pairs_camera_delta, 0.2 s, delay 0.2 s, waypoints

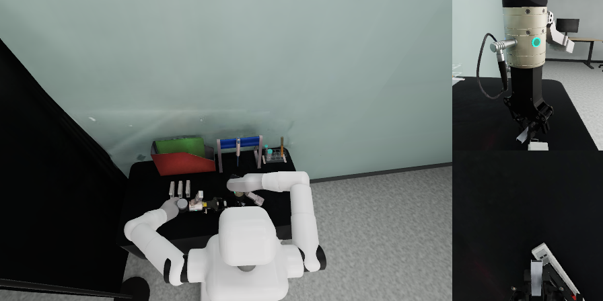R 93 325 1254, 14 63 76, -49 71 -51, 12. L -11 324 1218, 98 -1 21, 14 78 -61, 32. Camera 1247, -2 -62 -79

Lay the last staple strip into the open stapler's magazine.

R: position x=-18 y=+1 z=-5 rotation rx=-1.2 ry=-10.6 rz=-14.5 grip=-5 | L: position x=+0 y=-1 z=+0 rotation rx=-0.1 ry=+0.0 rz=-0.2 grip=+1
